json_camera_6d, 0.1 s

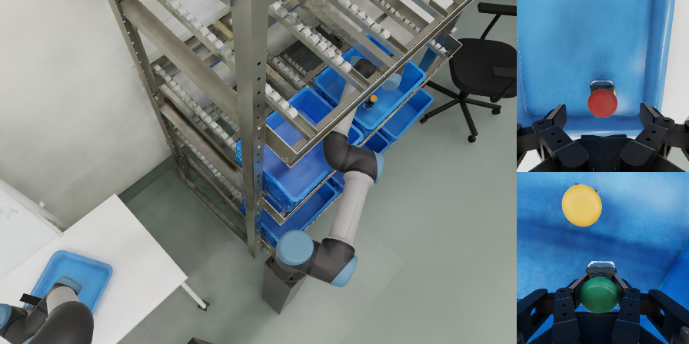R 491 -400 1704, -37 30 88, -48 75 -46, 31. L -748 548 1261, 0 47 88, 97 22 -12, 85. Camera 1476, 0 -47 -88
{"right": {"position": [0.491, -0.400, 1.704], "rotation": [0.792, 0.595, 0.133, -0.484, 0.746, -0.457], "gripper": 0.031}, "left": {"position": [-0.748, 0.548, 1.261], "rotation": [0.250, -0.856, 0.452, 0.968, 0.219, -0.120], "gripper": 0.085}}

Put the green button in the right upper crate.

{"right": {"position": [0.467, -0.402, 1.736], "rotation": [0.851, 0.523, -0.044, -0.485, 0.751, -0.448], "gripper": 0.000}, "left": {"position": [-0.748, 0.548, 1.261], "rotation": [0.252, -0.856, 0.452, 0.968, 0.221, -0.121], "gripper": 0.085}}
